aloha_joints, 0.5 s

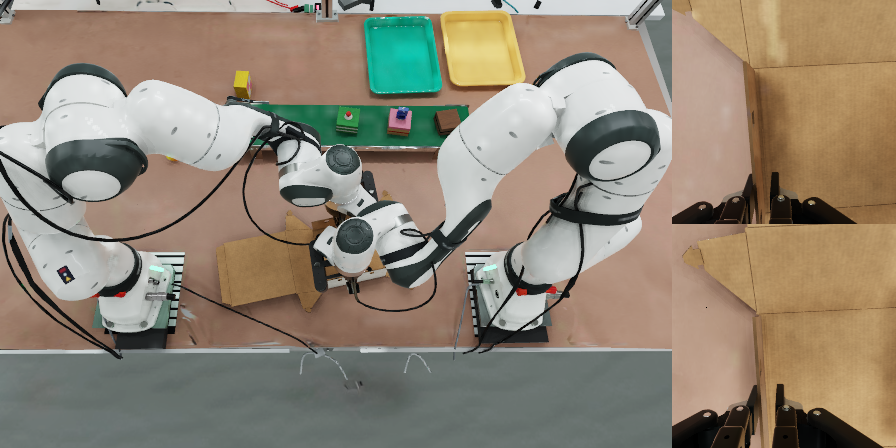R joints 27 21 60 -142 -36 146 18, -11 -62 84, 0 0 -100, 99 16 0, 17. L joints -54 25 -21 -120 14 142 -4, 149 -36 83, -1 0 -100, -99 -16 1, 16. Camera -224 -12 1124, 33 -2 -95, -1 -100 1
[-0.944, 0.435, -0.361, -2.089, 0.245, 2.485, -0.065, 0.18, 0.472, 0.366, 1.042, -2.476, -0.632, 2.553, 0.310, 0.19]

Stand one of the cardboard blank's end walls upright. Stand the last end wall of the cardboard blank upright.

[-0.941, 0.422, -0.346, -2.112, 0.236, 2.500, -0.088, 0.16, 0.410, 0.323, 1.119, -2.482, -0.563, 2.533, 0.264, 0.34]
